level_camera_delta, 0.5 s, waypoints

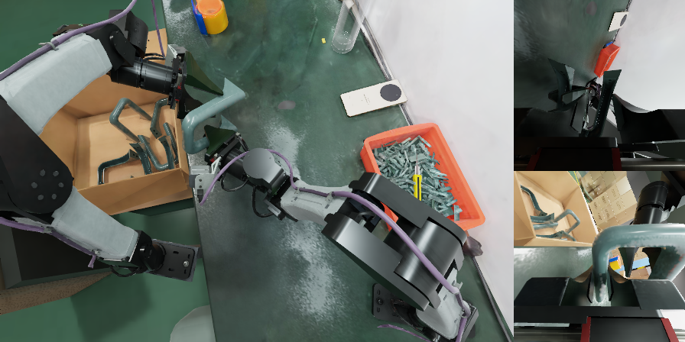R -161 502 247, -86 -2 51, 27 -87 42, 22. L -132 437 293, 85 52 2, 47 -79 39, 54. Camera 610, -8 95 29, 100 8 0

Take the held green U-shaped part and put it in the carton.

R500500500500500500478 L530494494504501495501
